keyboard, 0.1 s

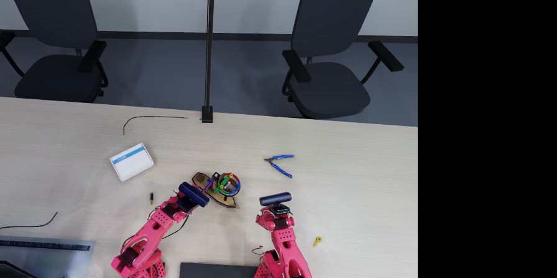R 184 788 250, -8 89 46, 56 -34 76, 15. L -13 741 318, 47 59 66, 76 11 -64, 15. Camera 878, 2 82 57, 100 -3 0

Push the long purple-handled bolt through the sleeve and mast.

R> x1 L> a3 f14 w7 q2 x1
